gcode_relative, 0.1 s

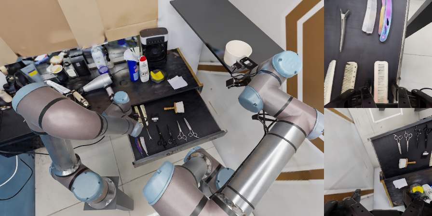R 379 -372 409, 47 1 -88, 0 100 2, 87. L 418 188 -35, -2 -2 -100, -43 90 -1, 44. Camera -134 -2 1035, 54 -2 -84, -3 -100 1

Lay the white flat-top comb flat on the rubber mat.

T2 G91 G1 X0.0 Y0.0 Z0.0 A0.0 B0.0 C0.0 S4.4
